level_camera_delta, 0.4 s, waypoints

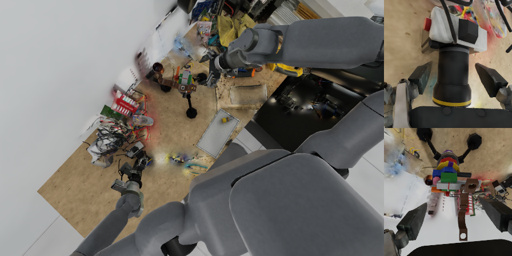R 33 767 311, -53 84 7, -3 7 -100, 88. L -265 1058 -23, -4 74 67, 65 -49 58, 72. Camera 1094, 0 99 12, 100 0 0

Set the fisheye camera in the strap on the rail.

R500500500500500500501 L497503503500500500501
